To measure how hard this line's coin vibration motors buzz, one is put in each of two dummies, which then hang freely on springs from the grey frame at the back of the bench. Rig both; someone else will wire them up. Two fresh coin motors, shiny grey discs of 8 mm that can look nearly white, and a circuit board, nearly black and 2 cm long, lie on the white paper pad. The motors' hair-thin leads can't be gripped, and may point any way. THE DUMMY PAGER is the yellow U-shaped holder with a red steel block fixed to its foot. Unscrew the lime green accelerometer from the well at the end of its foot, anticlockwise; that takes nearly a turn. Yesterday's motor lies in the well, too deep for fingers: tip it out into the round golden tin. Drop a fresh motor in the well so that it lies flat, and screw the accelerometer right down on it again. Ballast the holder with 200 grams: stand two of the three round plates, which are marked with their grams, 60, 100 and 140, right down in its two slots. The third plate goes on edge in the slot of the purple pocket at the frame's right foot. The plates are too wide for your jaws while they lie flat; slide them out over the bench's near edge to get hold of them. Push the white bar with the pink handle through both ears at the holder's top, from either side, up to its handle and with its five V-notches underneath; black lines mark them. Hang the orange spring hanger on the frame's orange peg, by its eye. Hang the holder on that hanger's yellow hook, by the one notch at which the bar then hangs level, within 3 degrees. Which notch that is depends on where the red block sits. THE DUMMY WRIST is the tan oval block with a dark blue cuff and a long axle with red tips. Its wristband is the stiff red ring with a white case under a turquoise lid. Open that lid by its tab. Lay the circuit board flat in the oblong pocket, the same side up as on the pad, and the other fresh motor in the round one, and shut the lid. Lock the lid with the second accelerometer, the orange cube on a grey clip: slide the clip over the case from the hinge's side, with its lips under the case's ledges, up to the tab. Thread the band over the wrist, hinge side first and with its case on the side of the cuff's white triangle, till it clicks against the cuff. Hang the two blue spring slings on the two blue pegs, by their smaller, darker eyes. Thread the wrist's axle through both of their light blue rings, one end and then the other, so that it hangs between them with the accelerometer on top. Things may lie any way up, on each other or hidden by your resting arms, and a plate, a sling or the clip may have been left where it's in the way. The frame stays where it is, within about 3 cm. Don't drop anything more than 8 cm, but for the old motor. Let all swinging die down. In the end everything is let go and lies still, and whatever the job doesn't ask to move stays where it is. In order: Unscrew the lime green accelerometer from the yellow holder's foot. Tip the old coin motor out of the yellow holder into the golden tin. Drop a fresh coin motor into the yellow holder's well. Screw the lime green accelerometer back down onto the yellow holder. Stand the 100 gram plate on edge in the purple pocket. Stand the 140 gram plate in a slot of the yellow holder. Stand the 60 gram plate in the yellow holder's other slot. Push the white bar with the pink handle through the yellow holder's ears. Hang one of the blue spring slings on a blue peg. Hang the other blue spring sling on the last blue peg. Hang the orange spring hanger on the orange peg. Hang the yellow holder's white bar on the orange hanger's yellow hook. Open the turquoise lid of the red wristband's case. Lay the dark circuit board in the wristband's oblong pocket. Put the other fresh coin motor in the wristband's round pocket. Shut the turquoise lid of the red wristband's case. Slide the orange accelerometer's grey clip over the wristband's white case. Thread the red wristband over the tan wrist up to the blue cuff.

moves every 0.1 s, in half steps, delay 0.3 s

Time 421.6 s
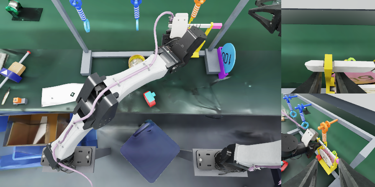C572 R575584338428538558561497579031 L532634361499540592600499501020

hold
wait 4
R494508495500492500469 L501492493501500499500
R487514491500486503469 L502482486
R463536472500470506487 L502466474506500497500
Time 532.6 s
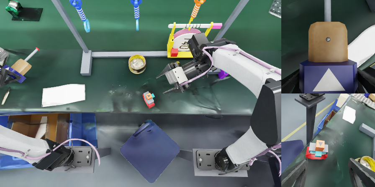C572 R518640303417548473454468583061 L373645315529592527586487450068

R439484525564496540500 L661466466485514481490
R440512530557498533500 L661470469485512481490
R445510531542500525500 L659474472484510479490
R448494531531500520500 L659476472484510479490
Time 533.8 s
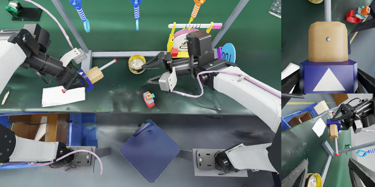C572 R503626307405530492470418549061 L450638306556582493556456429068

R493514510 L585476505491504483490
R496508507 L572472507492504485490
R497502503 L557474503495502487490
R499498501 L548476501494502489490
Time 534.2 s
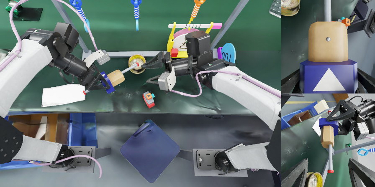C572 R503628308405530493470419550061 L469638303562577483547447429068

L535480500495500490490
L527480503497500492490
L517482502498500493490
L513482504
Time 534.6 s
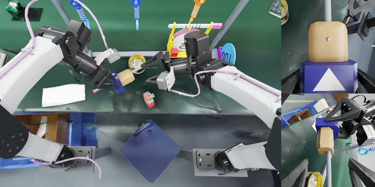C572 R502628308405531493470419550061 L477636303564574479542443430068

L511482502
L510484501
L510484501
L510484501
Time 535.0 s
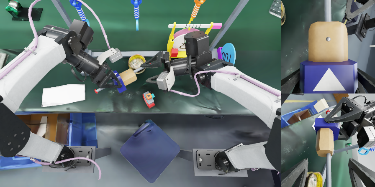C572 R502628308405531493470419550061 L479636303565572478542442430068

L507486501
L504492498
L500496497
L500500497
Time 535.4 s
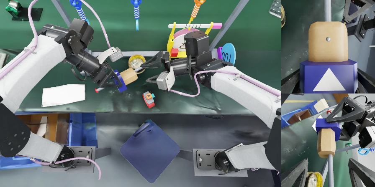C572 R502628308405531493470419550061 L480635304566572479541442430068

hold
hold
hold
hold
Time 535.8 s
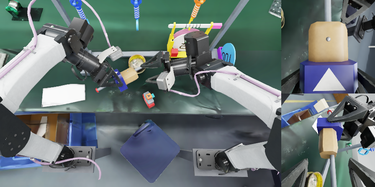C572 R502628308405531493470419550061 L480634304567571478540441430068

R492504500
R480506501
R470510503
R466510507504500501500
R469508510
R472502513506504503500
R472498513506504503500
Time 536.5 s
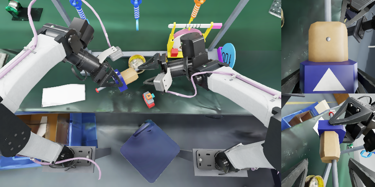C572 R499630307405531491469420551061 L480634304567571478540441430068

R474498511504504501500
R475500512504504501500
R477500514504504501500
R481496515506504503500
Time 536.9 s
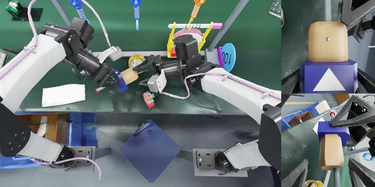C572 R495631307405531491469419550061 L480634304567571478540441430068

R482494514506504503500
R481494512506504503500
R481494512506504503500
R482494514506502503500
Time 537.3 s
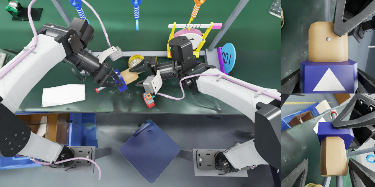C572 R492633306406532491468420551061 L480634304567571478540441430068

R485494513506502503500
R489492515506502503500
R492492512504504504500
R495492512504504504500
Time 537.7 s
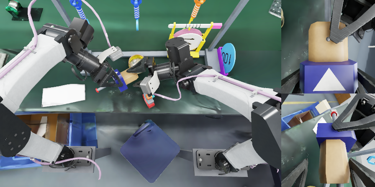C572 R490634306406532491468420551061 L480634304567571478540441430068

R495492512506502503500
R496496510
R498496509
R498496509
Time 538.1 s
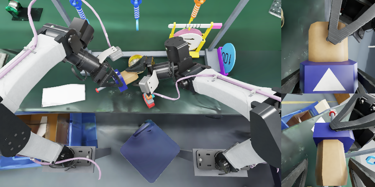C572 R489633307405531492469419550061 L480634304567571478540441430068

R497494506
R497494506
R500496503
hold
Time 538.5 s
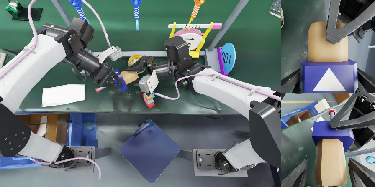C572 R489633307405531492469419550061 L480634304567571478540441430068

hold
R500500500500500500460
R500500500500500500460
R500502500499500501460
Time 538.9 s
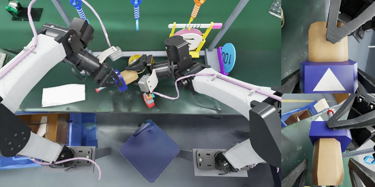C572 R488632308405531493470418549061 L480634304567571478540441430068

R500500500500500500460
R500500500500500500460
R500500500500500500460
hold
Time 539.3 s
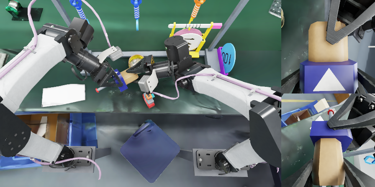C572 R488633308405531493469418549040 L480634304567571478540441430068

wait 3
L499500499500500500516
L499500499500500500516
L499500499500500500515
R500494497
R501488496 L497504500
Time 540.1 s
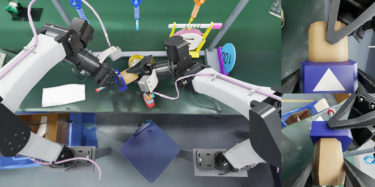C572 R488633308405531493469419549040 L480634304567571478540440430075

R500488497 L497504500
R500488497 L497504500
R500488497 L497504500
R500490497 L497504500
R500490497 L497504500
R500490497 L497504500
R500490497 L497504500
R500490497 L497504500
R500490497
R500490497
R500490500
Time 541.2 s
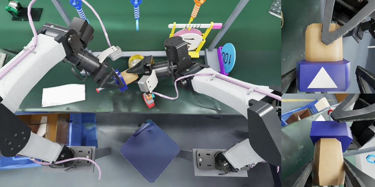C572 R488634308406532493469419550040 L481633304568570478540440431083

R500492500
hold
hold
hold
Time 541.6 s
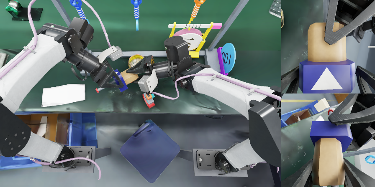C572 R488633308405531493469419550040 L480634304567571478540441430083

L489490503
L478482507500498500500
L462464509
L451452512501498501500
L458450505510500504500
L469458493516502509500
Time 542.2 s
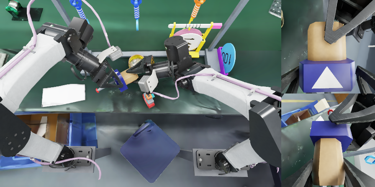C572 R488633308405531493469419549040 L479633304567571478540441430083

L484466479525504512500
L491462478533502514500
L496462478543502515500
L499468483546500518500
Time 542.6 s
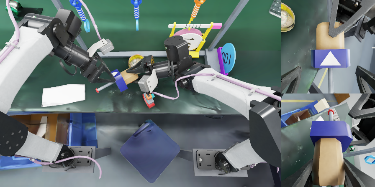C572 R488633308405531493469419549040 L474627306566573484542446427083

L498470490555496520500
L498468493562494521500
L497466494572494525500
L497464500580492525500
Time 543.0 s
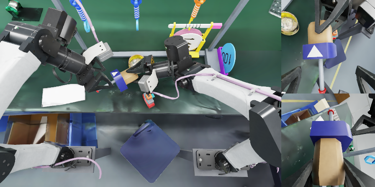C572 R488633308405531493469419549040 L474620300560580497542466416083

L497472506585490526500
L495478512587488526500
L495488517589486524500
L495490523589484522500
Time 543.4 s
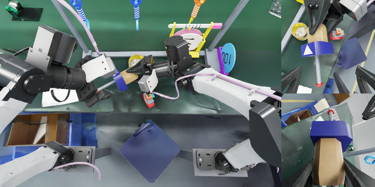C572 R488633308405531493469419549040 L475616293551583524540502408083

L494498527584482517500
L497498530583482513500
L497500530578482509500
L498500528572484507500
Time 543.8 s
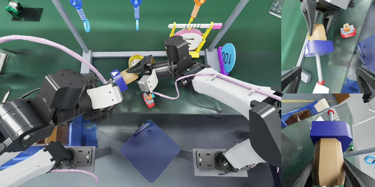C572 R488633308405531493469419549040 L476619287542574552532542415083

L500494533564484501500
L503490535554484498500
L508480545541484491500
L514472550529488489500
